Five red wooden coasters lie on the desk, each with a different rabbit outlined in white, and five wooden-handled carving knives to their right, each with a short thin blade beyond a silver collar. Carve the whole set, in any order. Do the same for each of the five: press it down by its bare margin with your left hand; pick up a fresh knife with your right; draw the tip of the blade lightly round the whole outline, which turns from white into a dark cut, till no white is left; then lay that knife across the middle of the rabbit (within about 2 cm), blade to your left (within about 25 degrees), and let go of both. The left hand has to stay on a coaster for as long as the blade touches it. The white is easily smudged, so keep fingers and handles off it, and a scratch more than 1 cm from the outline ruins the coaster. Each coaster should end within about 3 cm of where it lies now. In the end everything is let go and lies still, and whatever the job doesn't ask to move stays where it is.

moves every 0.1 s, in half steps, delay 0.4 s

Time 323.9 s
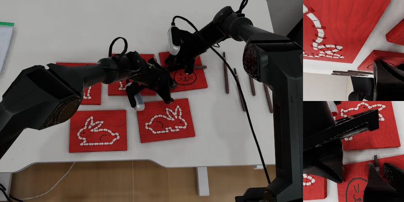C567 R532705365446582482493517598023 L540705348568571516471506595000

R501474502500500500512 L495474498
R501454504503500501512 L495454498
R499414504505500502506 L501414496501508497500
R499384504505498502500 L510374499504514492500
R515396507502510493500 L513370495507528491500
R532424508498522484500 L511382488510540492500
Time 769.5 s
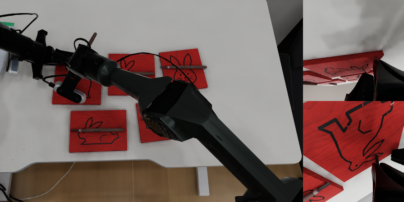C567 R465704360480588544411465529007 L453705361567574506503489599000

R467462444499488498493 L499510496
R466462446499488498493 L499510496
R475462464500492500493 L499510496
R481470475500494500493 L499510496
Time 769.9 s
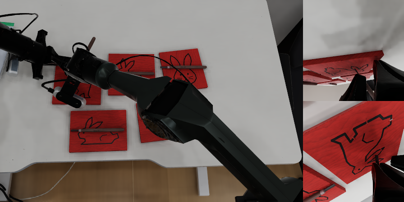C567 R464704355481589541409468527007 L453705361567574506503489599000

R485476482500494500493 L499510496
R488480483 L499510496
R489480487 L499510496
R490482491 L499510496
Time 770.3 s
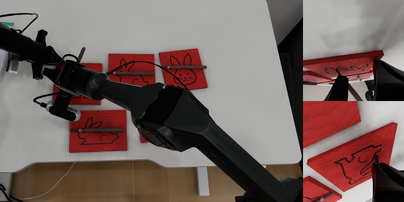C567 R460704346480590538407471521007 L453705361567574506503489599000

R494484494 L499510496
R494490496 L499508496
R495496498499498498493 L499510496
R495498498 L499510496
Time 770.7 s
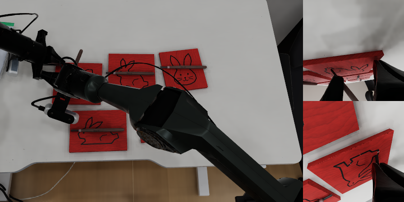C567 R459704344480590538407471520007 L453705361567574506503489599000

R497500499 L499510496
R499506498 L499510496
R501508496 L499510496
R502510495 L499510496
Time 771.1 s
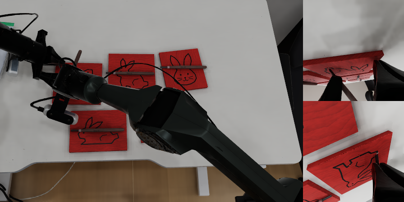C567 R459704343480590538406471520007 L453705361567574506503489599000

R502508495 L499508496
R502508495 L499508496
R502508495 L499510496
R502508495 L499510496
R502508495 L499510496
R502508495 L499510496
R502508495 L499508496
R502508495 L499510496
R502508495 L498510494
R502508495 L499510496
R502508495 L499510496
R502508495 L499510496
R502508495 L499508496
R502508495 L499508496
R502508495 L499510496
R504508492 L499510496
R503510490499498496493 L499510496
R502510489 L499510496
R504510486 L499510496
R503510484 L499510496
R502510482496498495493 L499510496
R503510480496498495493 L499510496
R503510480496496495493 L499508496
R503512478494498496493 L499510496
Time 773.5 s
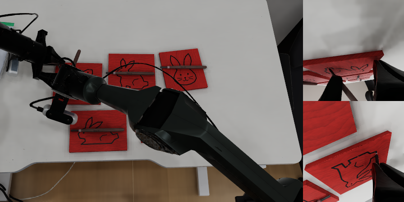C567 R458704344480590539406471519007 L453705361567574506503489599000

R504512475494496496493 L499510496
R504510475494498496493 L499510496
R504512475494498496493 L499510496
R504512475494498496493 L499510496
R504510475494498496493 L499508496
R505512477494498496493 L499510496
R504512475494498496493 L499510496
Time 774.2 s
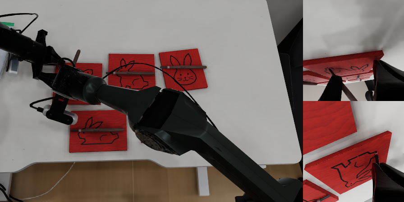C567 R458704343480590539406471518007 L453705361567574506503489599000

R504512475494498496493 L498510494
R505512477494498496493 L499510496
R504512475494498496493 L499510496
R504512475494498496493 L499508496
R505510477494498496493 L499510496
R504510475494498496493 L499510496
R504512475494498496493 L499510496
R504506486497500497493 L499510496
R503502497 L499510496
R502496499497502499493 L499510496
R501488504498502501493 L498510494
R501482502 L499510496
R502476499 L499510496
R500480500 L499510496
R499484498 L498510494
R500486500 L499510496
R500488500 L499510496
R500488500 L499508496
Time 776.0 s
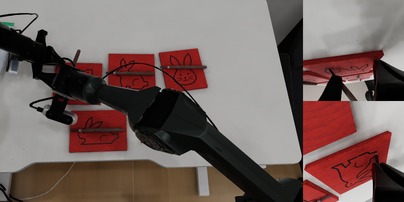C567 R458704343480590539406471519007 L453705361567574506503489599000

R500488500 L499510496
R500488500 L499510496
R500488500 L498510494
R500488500 L498510494
R500488500 L499510496
R498488501 L499510496
R498488501 L499510496
R499490503 L499510496
R497490503 L499508496
R498490505 L499508496
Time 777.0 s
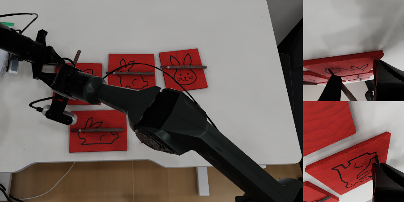C567 R458704343479590538407470520007 L453705361567574506503488599000

R498490505 L499510496
R498490505 L498510494
R496492506 L498510494
R496494506 L499510496
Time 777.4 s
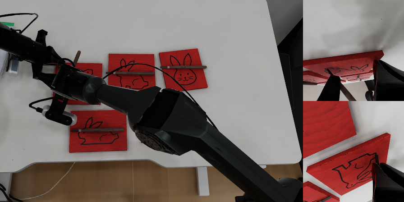C567 R458704343480591537406471520007 L453705361567574506503488599000

R496494506 L499510496
R496482506 L499510496
R496470506 L498510494
R497474503 L499508496
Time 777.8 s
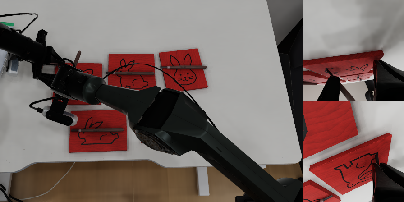C567 R459704342481591537406472520007 L453705361567574506503488599000

R501484502 L499510496
R504500499 L499510496
R506506498 L499510496
R506506498 L499510496
R506506498 L499508496
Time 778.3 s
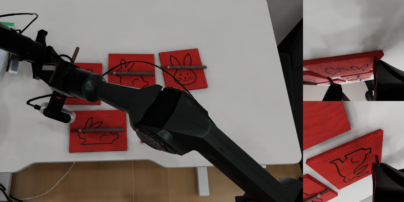C567 R457700343479590538407470519007 L453705361567574506503488599000

R506506498 L499508496
R504504499 L498510494
L499510496
L499510496
L499510496
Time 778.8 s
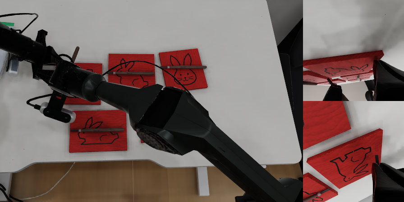C567 R458700343480590538406471520007 L453705361567574506503488599000

L498510494
L498510494
R499486503 L499510496
R499472503 L499510496
R498452501 L499510496
R500438500 L499510496
R503448497491508505493 L499510496
R504464494482516510493 L499510496
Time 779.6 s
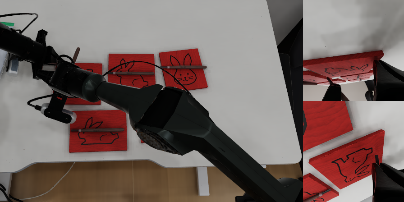C567 R458699343480591538406471520007 L453705361567574506503488599000

R504484488473524514493 L498510494
R506496487467528516493 L499510496
R504500488465528516493 L499510496
R496498489467528520493 L499510496
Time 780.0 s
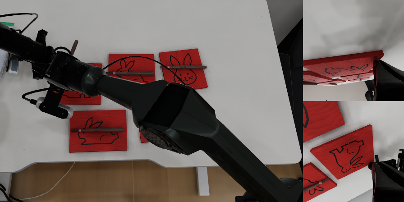C567 R457691343479591536407469522007 L453705361567574506503488599000

R488494489467528522493 L499510496
R486494490467530522493 L499510496
R484494491467530522493 L499510496
R483496493467530522493 L499510496
